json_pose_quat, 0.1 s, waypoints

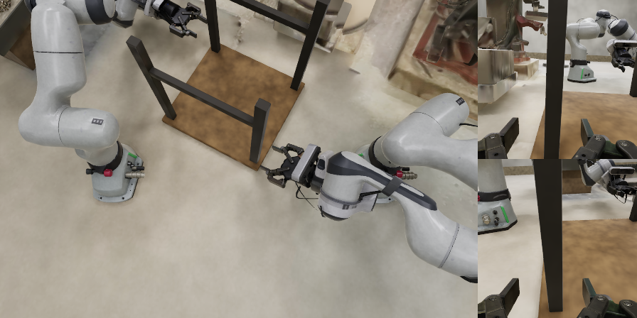R -17 -74 134, 48 79 -39, 85 -52 0, 76. L 508 172 118, -49 -87 -6, -87 48 5, 75. Camera -314 17 1127, 28 1 -96, 1 -100 0
{"right": {"position": [-0.017, -0.074, 0.134], "rotation": [0.272, -0.725, -0.408, -0.483], "gripper": 0.076}, "left": {"position": [0.508, 0.172, 0.118], "rotation": [0.599, 0.385, -0.618, 0.332], "gripper": 0.075}}

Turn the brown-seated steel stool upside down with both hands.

{"right": {"position": [-0.016, -0.074, 0.136], "rotation": [0.272, -0.727, -0.409, -0.479], "gripper": 0.075}, "left": {"position": [0.507, 0.171, 0.116], "rotation": [0.598, 0.383, -0.622, 0.331], "gripper": 0.076}}
